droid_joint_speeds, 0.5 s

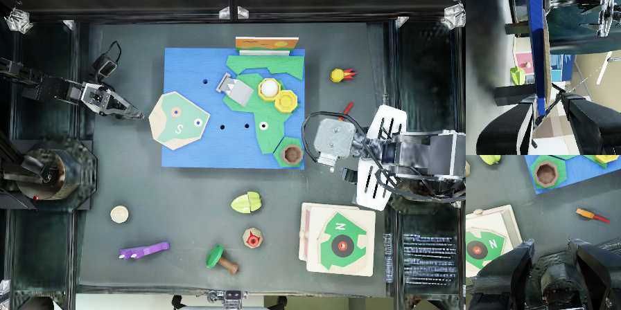R joints -8 -25 12 0 90 9, 29 -208 291, 3 20 -98, 96 -27 -2, 33. L joints 83 31 57 -81 94 88, 149 235 87, -27 -96 8, 2 8 100, 22. Camera 6 -14 861, 5 2 -100, 0 -100 -2

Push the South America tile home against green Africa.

[0.00, 0.00, 0.00, 0.00, 0.00, 0.00, 0.43, 0.04, -0.28, -0.03, 0.21, 0.03, -0.26, 0.62]
